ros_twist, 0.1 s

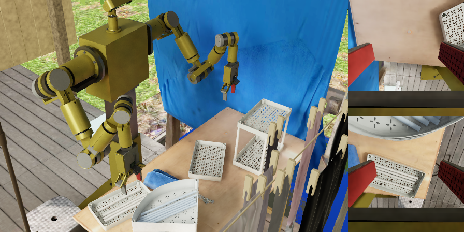R 419 -422 255, 3 3 -100, -1 -100 -3, 83. L 410 431 243, 0 0 -100, -1 -100 0, 83. Camera 1217 -1297 1401, -46 68 -56, 83 56 0

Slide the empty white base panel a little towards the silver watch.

right_twist: {linear: {x: 0.000, y: -0.003, z: 0.000}, angular: {x: 0.00, y: 0.00, z: 0.00}}
right_gripper: {position: 0.083}
left_twist: {linear: {x: 0.007, y: -0.043, z: -0.042}, angular: {x: -0.01, y: 0.00, z: -0.17}}
left_gripper: {position: 0.083}
